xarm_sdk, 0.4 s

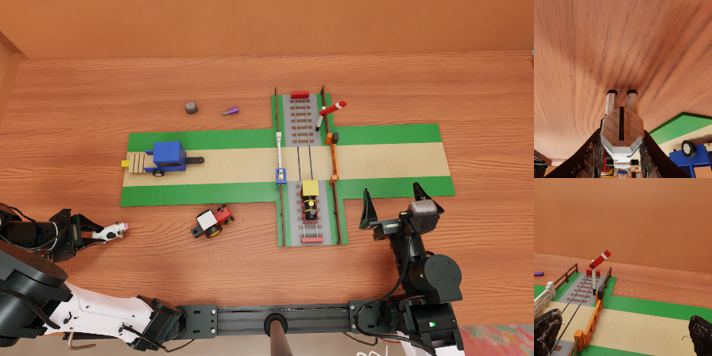R 245 -226 183, 99 9 -5, 9 -99 5, 96. L 196 433 51, 14 -48 -87, 95 30 -1, 29. Camera 61 35 795, 34 -1 -94, -3 -100 0
right.set_servo_cartesian([244.5, -226.1, 182.6, 135.1, -86.2, 50.1])
right.set_gripper_position(847)
left.set_servo_cartesian([196.3, 433.3, 51.2, -179.6, 30.0, 107.6])
left.set_gripper_position(259)

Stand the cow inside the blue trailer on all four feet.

right.set_servo_cartesian([244.5, -226.1, 182.7, 135.1, -86.3, 50.1])
left.set_servo_cartesian([248.9, 433.8, 79.2, -180.4, 26.5, 103.1])
left.set_gripper_position(159)
